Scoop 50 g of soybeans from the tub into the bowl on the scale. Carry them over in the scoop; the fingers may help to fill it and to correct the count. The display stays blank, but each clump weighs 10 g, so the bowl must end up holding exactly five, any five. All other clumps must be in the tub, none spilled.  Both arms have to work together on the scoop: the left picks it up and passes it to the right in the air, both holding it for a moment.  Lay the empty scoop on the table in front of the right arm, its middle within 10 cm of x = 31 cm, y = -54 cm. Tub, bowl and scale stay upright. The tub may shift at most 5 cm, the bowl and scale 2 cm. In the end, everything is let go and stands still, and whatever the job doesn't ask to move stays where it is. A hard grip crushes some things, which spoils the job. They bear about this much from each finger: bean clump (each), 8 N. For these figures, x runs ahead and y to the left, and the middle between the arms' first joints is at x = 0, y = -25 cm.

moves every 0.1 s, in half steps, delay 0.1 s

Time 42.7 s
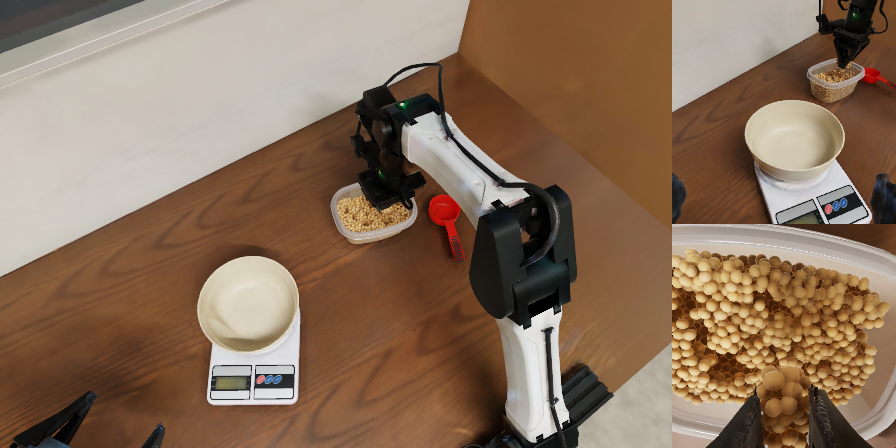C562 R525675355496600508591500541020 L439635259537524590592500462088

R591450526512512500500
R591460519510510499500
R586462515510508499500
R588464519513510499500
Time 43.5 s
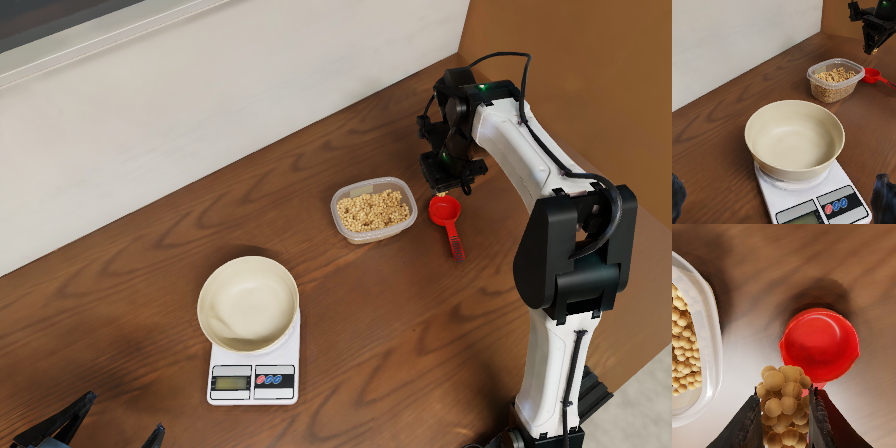C562 R551674361498599511596499529020 L439635259537524590592500462088

R520490506510502499500
R517496504510502499500
R518494502507502500500
R519486503507502500500
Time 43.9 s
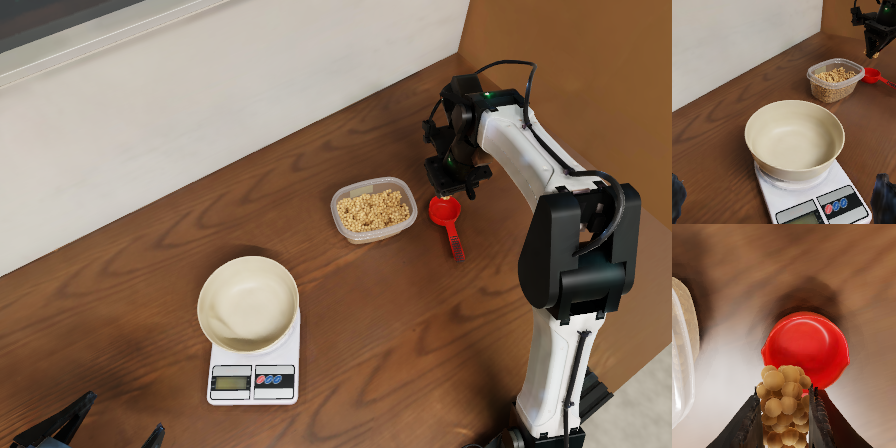C562 R552679360498599511595499530020 L439635259537524590592500462088

R519482508510504499500
R517486506510504499500
R516486505507504500500
R516484505507504500500
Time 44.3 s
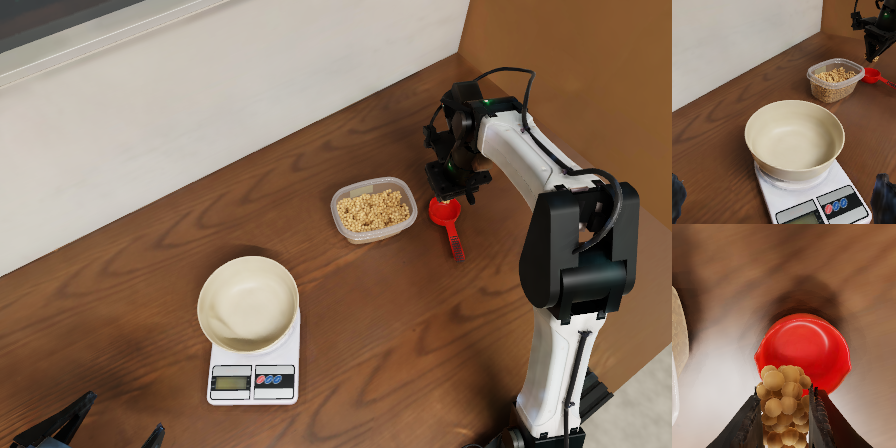C562 R552681360498599511595499530020 L439635259537524590592500462088

R516482508509504501500
R516480505507504500500
R514476504507502500500
R513472506507502500500
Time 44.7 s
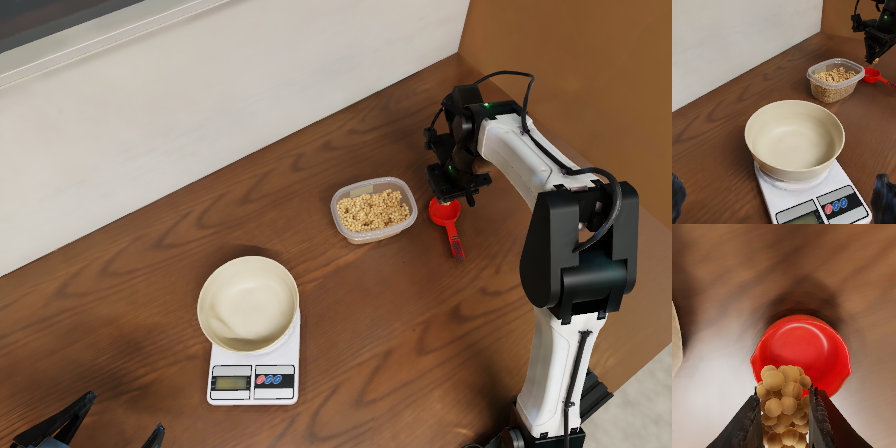C562 R553682361498599512596498529020 L439635259537524590592500462088

R513472506507502500500
R513472506507504500500
R513472506507504500500
R513472506507504500500
R513472506507504500500
R513472506507504500500
R511472505507502500500
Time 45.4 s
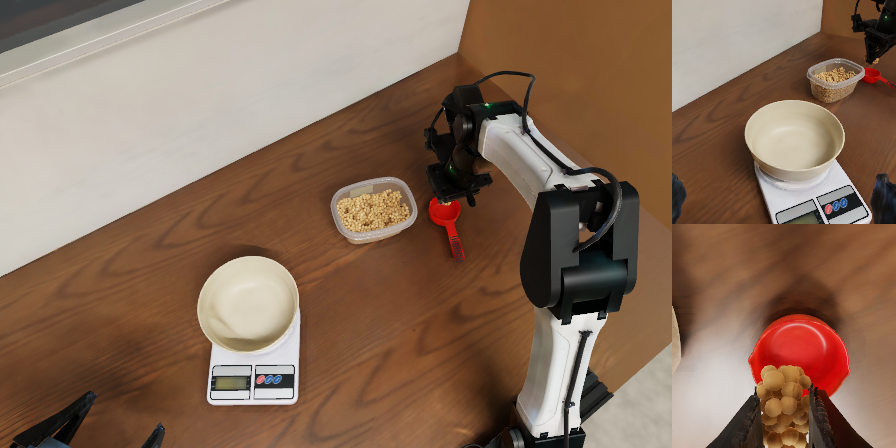C562 R553682361498599512596498529020 L439635259537524590592500462088

R507476504507502500500
R503486502
R502494501
hold
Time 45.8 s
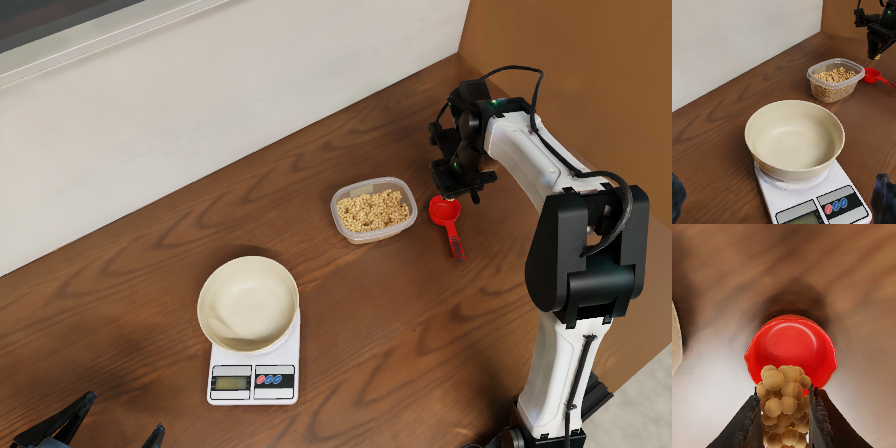C562 R554679361498599515596498528020 L439635259537524590592500462088

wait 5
R503520502
R505544503
R507570497
R509582494
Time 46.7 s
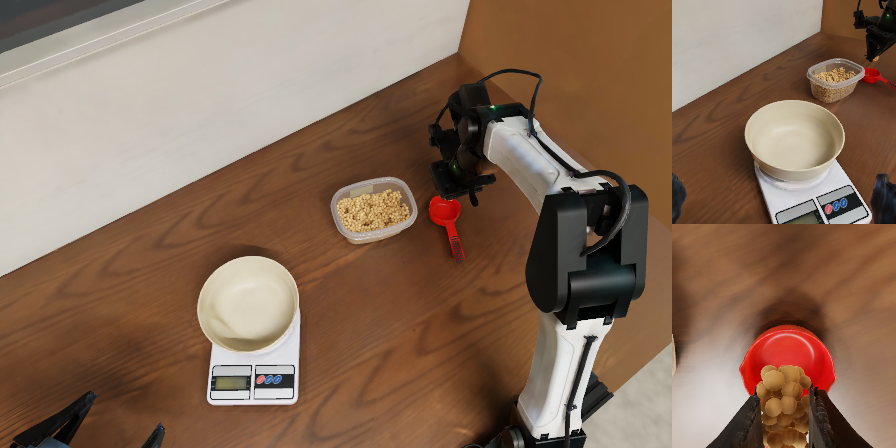C562 R555683363498598519596497528020 L439635259537524590592500462088

R507576490491500499500
R505568489489500498500
R502558489489500498506
R502550489489500498506
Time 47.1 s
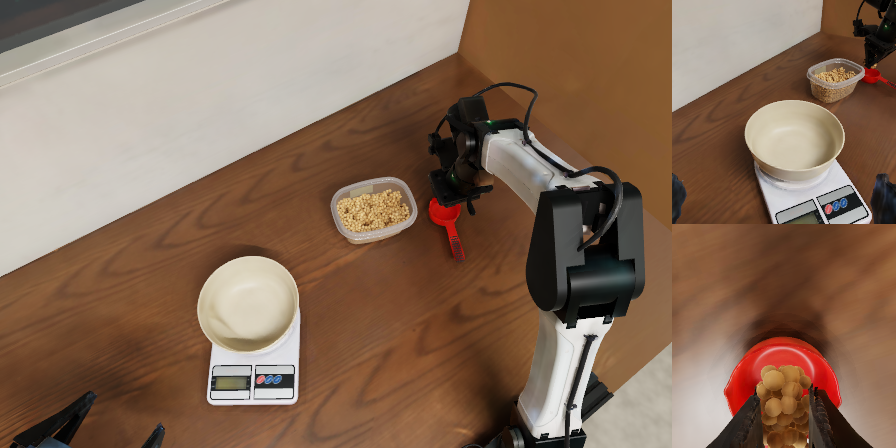C562 R555688363498598520596497527021 L439635259537524590592500462088

R502542489489500498500
R502542489488500500500
R499510490488500500500
R499478490488500500500
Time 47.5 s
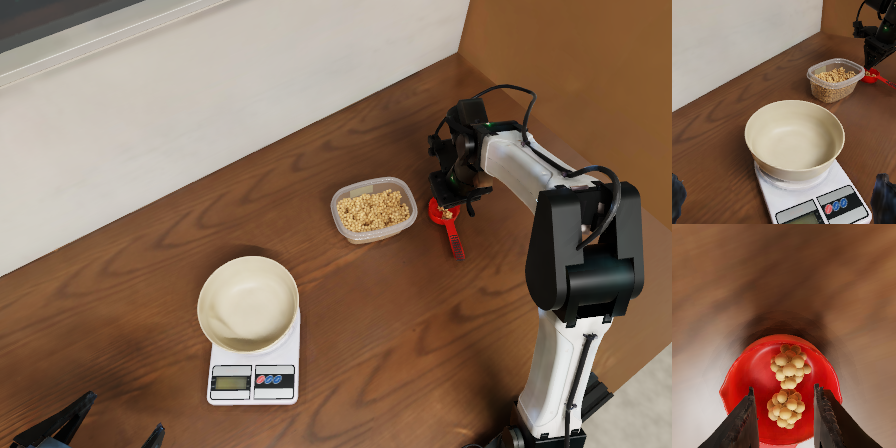C562 R555689362498598519596496527025 L439635259537524590592500462088

R498432499493498500500
R494390517
R462386518506494502500
R429394513509490504500
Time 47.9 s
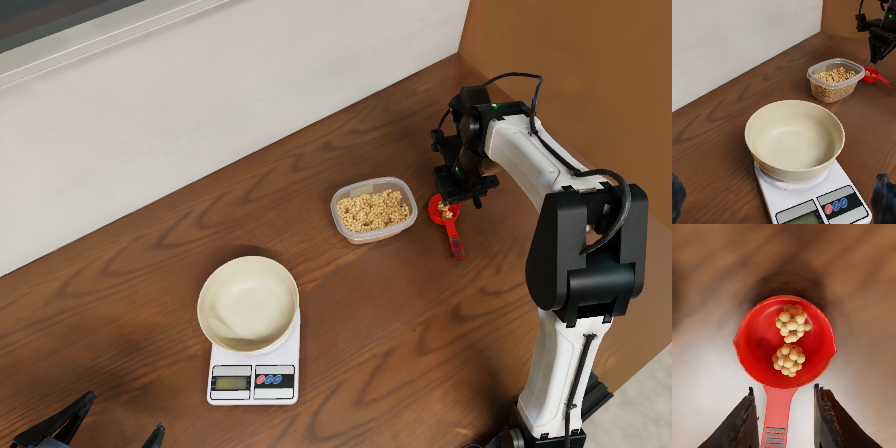C562 R556679359499599511596498528025 L439635259537524590592500462088

R407432506508488503500
R393468499505486503500
R398490495501488503500
R435498498499494502500
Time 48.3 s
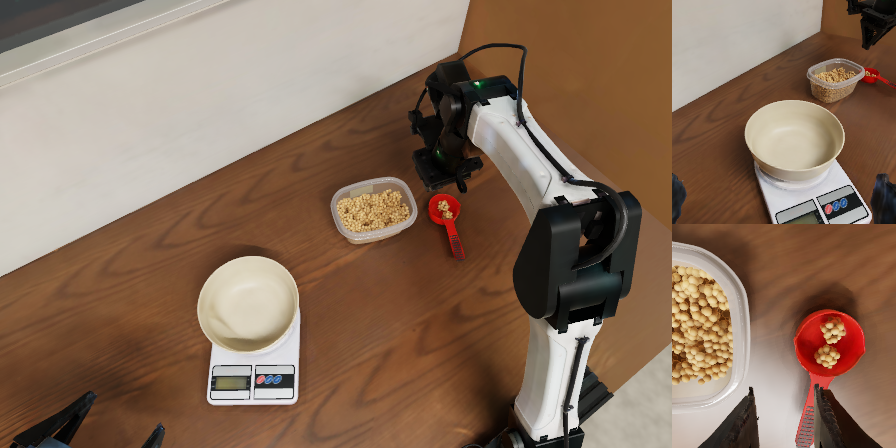C562 R541668359497599515593497536025 L439635259537524590592500462088

R435508501498496503500
R426520497494494501500
R412526495493492500500
R414554492490492501500
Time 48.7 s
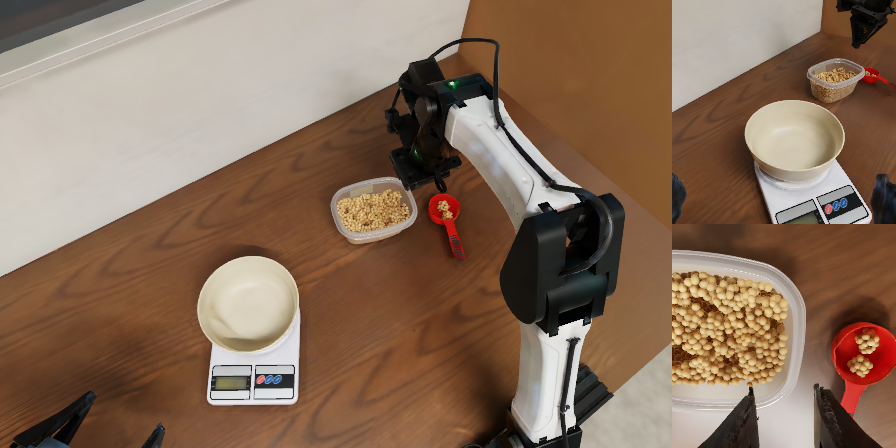C562 R530667358495599516592498540025 L439635259537524590592500462088

R428578493491494499500
R449580498491496499500
R472600491486500496500
R486616488484500495500
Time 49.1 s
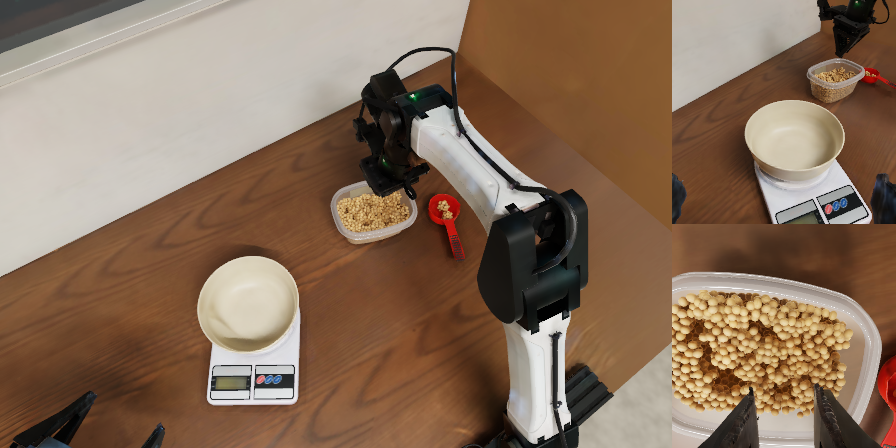C562 R521672359494598517590498544025 L439635259537524590592500462088

R493612486483500494500
R495610482483500494500
R494604487486500496500
R493586460486500496500
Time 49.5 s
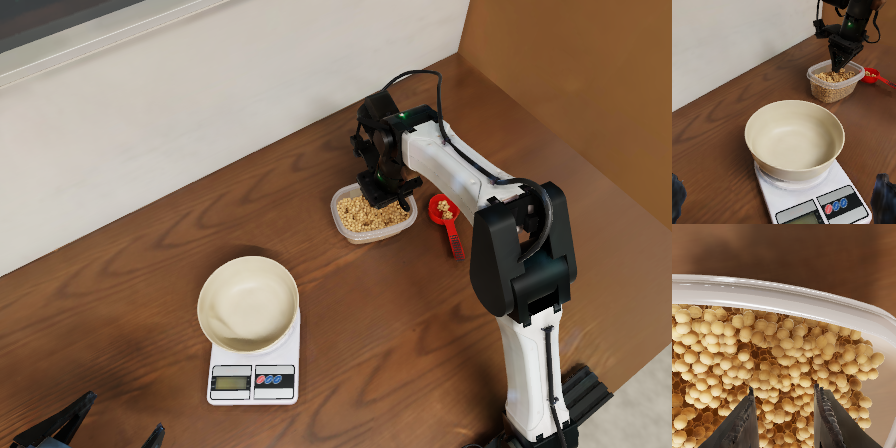C562 R521685359494599515590499543025 L439635259537524590592500462088

R493572431484500495500
R462554434485500497500
R435554443483498496500
R441554492488500500500
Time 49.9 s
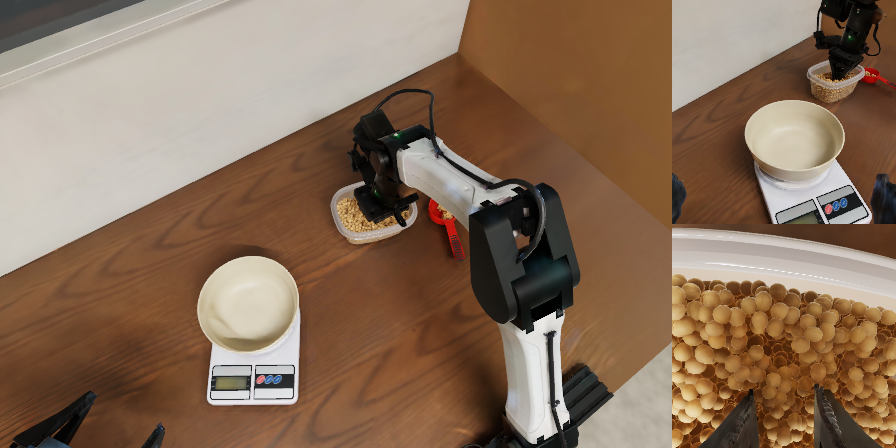C562 R517689353495599513590499544025 L439635259537524590592500462088

R462554537494502501500
R478544548
R519544534
R549544520492500497500
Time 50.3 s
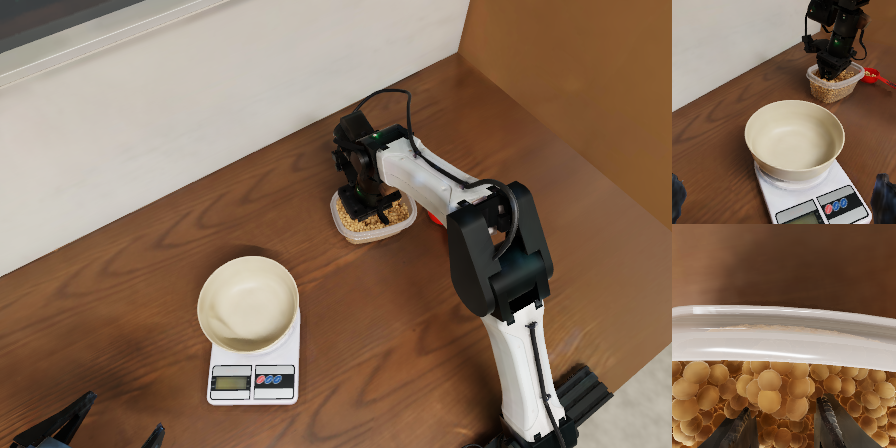C562 R513691358494599515590499543025 L439635259537524590592500462088

R558544514491500496500
R543548482487498494500
R524550451485498490500
R514540449485498490500
